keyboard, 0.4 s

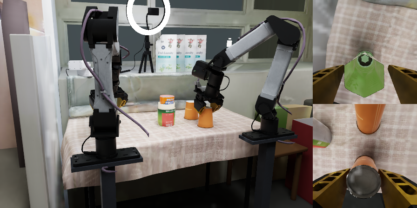R 219 283 1112, -15 93 34, 92 0 40, 57. L -207 252 1062, -21 92 34, 84 0 54, 93. Camera 353, 0 22 98, 100 0 0

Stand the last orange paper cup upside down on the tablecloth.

R> x2
